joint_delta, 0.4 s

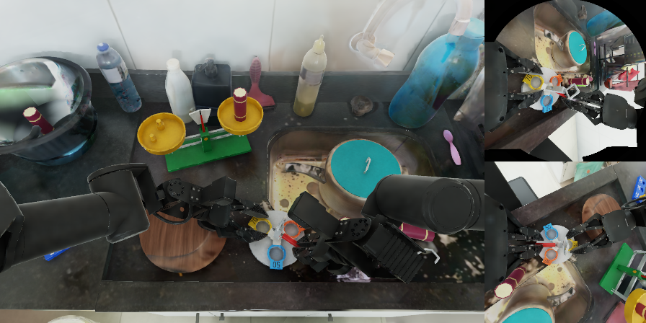R joints -72 -35 81 -125 -133 55 -68, 299 28 35, 21 31 -93, 83 -56 0, 11. L joints 71 124 30 -104 57 -20 -34, 356 112 9, -8 -81 -58, -100 10 0, 42. Camera 140 162 691, 50 -1 -87, -1 -100 0

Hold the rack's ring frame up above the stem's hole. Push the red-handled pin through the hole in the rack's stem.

R509471498469503499501489 L500500500498499500501458
